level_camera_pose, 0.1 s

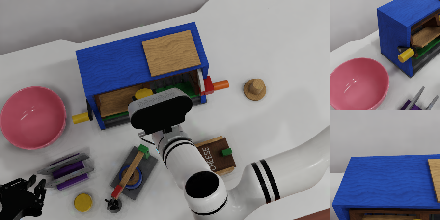R -40 788 264, -31 66 68, 93 7 36, 39. L -245 776 91, 25 74 62, 92 0 -38, 15. Camera 947, 0 96 29, 100 0 0
R490697316469566568593507536039 L439694273525574562592500462015

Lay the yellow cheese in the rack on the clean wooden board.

R481699315466566567592509539027 L439694273525574562592500462016
